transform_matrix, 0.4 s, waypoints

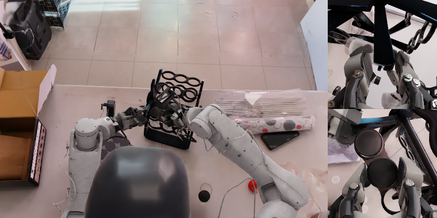R 523 -62 293, 47 54 -70, 75 -66 -1, 47. L 537 33 271, 56 -77 -31, 37 -10 92, 32. Camera 18 -44 1241, 49 0 -87, 3 -100 2
right matrix: 0.466 0.752 0.466 0.523 0.526 -0.659 0.538 -0.062 0.712 -0.005 -0.703 0.293; gripper: 0.047
left matrix: 0.743 0.366 0.560 0.537 0.631 -0.104 -0.769 0.033 -0.223 0.925 -0.308 0.271; gripper: 0.032

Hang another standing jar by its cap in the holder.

right matrix: 0.469 0.752 0.463 0.522 0.529 -0.659 0.535 -0.063 0.707 -0.007 -0.707 0.285; gripper: 0.060
left matrix: 0.743 0.366 0.560 0.537 0.630 -0.103 -0.769 0.033 -0.224 0.925 -0.307 0.271; gripper: 0.016
